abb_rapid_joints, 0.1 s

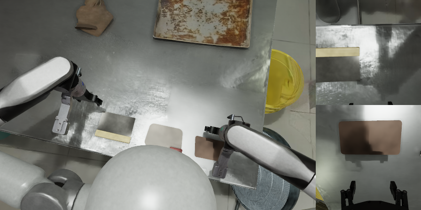R joints 115 62 -122 -131 -17 -19 69, 317 -194 96, 21 0 -98, -1 100 0, 69. L joints -128 74 131 -116 7 -50 -75, 312 317 122, -1 0 -100, -1 100 0, 69. Camera 119 -2 1009, 26 6 -96, 23 -97 0
T_ROB_R: MoveAbsJ [114.9,62.4,-121.8,-130.9,-16.9,-19.0,69.4], vmax, fine, tool0;
T_ROB_R: g_MoveTo 69.4;
T_ROB_L: MoveAbsJ [-128.0,73.8,131.1,-116.4,6.7,-50.2,-74.8], vmax, fine, tool0;
T_ROB_L: g_MoveTo 69.4;

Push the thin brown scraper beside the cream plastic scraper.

T_ROB_R: MoveAbsJ [115.1,62.4,-121.6,-131.0,-16.9,-18.8,69.4], vmax, fine, tool0;
